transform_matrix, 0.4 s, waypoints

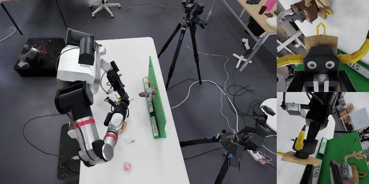R 211 -37 244, 23 89 -40, 57 22 80, 28. L 207 71 165, 39 -79 -47, 34 60 -72, 56. Camera 231 -695 1285, 7 57 -82, 99 -13 0
right matrix: -0.792 0.565 0.230 0.211 0.411 0.217 0.885 -0.037 0.451 0.796 -0.404 0.244; gripper: 0.028
left matrix: -0.854 0.343 0.391 0.207 -0.119 0.604 -0.788 0.071 -0.506 -0.720 -0.475 0.165; gripper: 0.056

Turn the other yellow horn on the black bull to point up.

right matrix: -0.471 0.863 0.182 0.171 0.535 0.116 0.837 -0.019 0.701 0.492 -0.516 0.201; gripper: 0.029
left matrix: -0.854 0.343 0.391 0.207 -0.118 0.604 -0.788 0.071 -0.507 -0.719 -0.475 0.165; gripper: 0.015
